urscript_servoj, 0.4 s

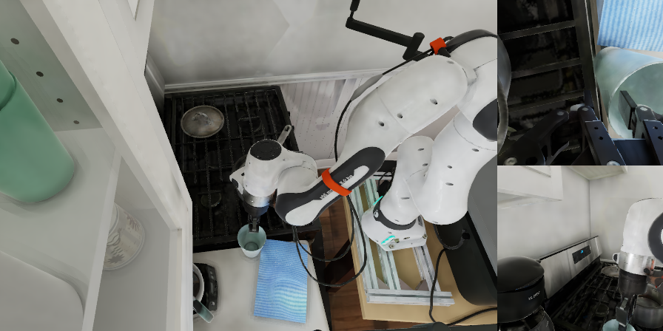R joints 3 -3 4 -146 13 148 -3, 471 76 122, 8 14 -99, -1 99 14, 32. Camera 466 410 966, 3 -55 -83, -100 -5 0
servoj([0.0606, -0.0504, 0.0625, -2.5451, 0.2213, 2.5874, -0.0571])
rq_move(162)

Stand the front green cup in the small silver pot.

servoj([0.0606, -0.0470, 0.0629, -2.5451, 0.2301, 2.5919, -0.0626])
rq_move(255)
